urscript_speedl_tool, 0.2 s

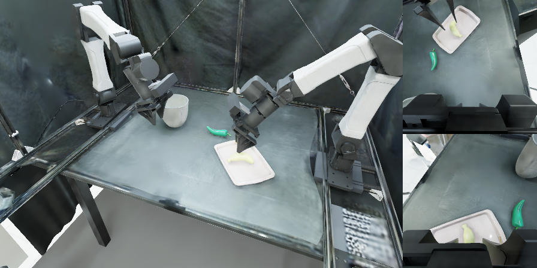R 131 530 648, -63 78 1, 3 0 100, 54. L -156 450 695, 44 89 -9, -48 16 -86, 38. Camera 599, 0 60 80, 100 0 0

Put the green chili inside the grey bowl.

speedl(in_tool([0.095, 0.115, 0.009, -0.12, -0.36, 0.27]), a=5) # right
rq_move(69) # right
speedl(in_tool([-0.034, 0.004, 0.001, -0.06, -0.04, -0.11]), a=5) # left
rq_move(117) # left
